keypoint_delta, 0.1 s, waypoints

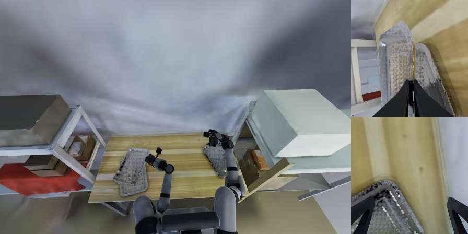R 273 1001 668, -45 82 35, 13 -32 94, 90. L -233 1059 524, -65 56 51, 57 81 -16, 6. Camera 1164, 0 73 68, 100 0 0

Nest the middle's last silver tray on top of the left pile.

R500500500500502495501499504 L486497511488496490494505486
